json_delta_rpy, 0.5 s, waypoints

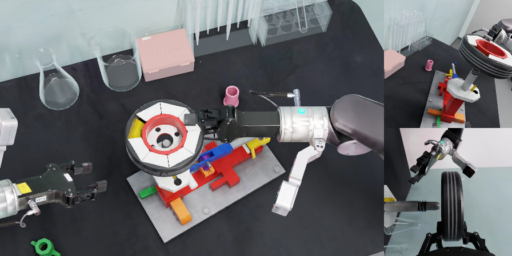R 477 -5 282, 21 98 2, 0 -2 100, 30. L 463 178 190, 21 -87 -45, -85 -39 35, 46. Camera 93 86 1089, 42 -10 -90, -23 -97 0

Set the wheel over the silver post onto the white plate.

{"right": {"position": {"x": 0.4, "y": 0.3, "z": -48.8}, "rotation": {"roll": 0.0, "pitch": 0.2, "yaw": -0.1}, "grip": 0.00}, "left": {"position": {"x": 0.2, "y": -0.1, "z": 0.1}, "rotation": {"roll": 0.1, "pitch": -0.1, "yaw": 0.0}, "grip": 0.65}}
